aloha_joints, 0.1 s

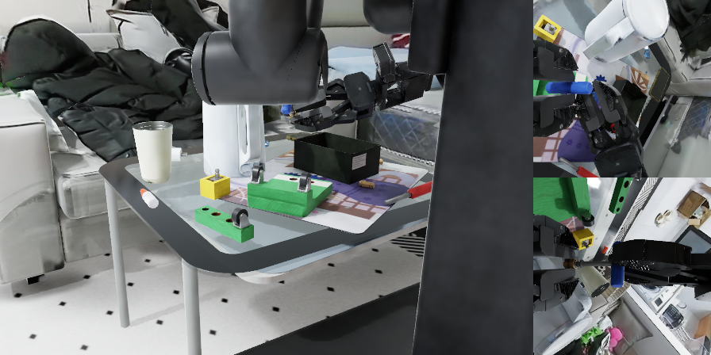R joints 1 -54 50 -112 21 -12 -2, 299 -14 170, 46 85 -27, 71 -16 69, 14. L joints 17 18 -42 -157 -43 86 -42, 263 29 217, 46 -48 -75, -72 -69 -1, 17. Camera -527 573 387, 80 -50 -33, -53 -85 0
[0.294, 0.313, -0.737, -2.737, -0.755, 1.497, -0.741, 0.20, 0.018, -0.947, 0.878, -1.953, 0.361, -0.217, -0.035, 0.17]

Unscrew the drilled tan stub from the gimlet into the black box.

[0.298, 0.323, -0.732, -2.755, -0.758, 1.504, -0.747, 0.00, 0.018, -0.947, 0.878, -1.953, 0.361, -0.217, -0.035, 0.00]
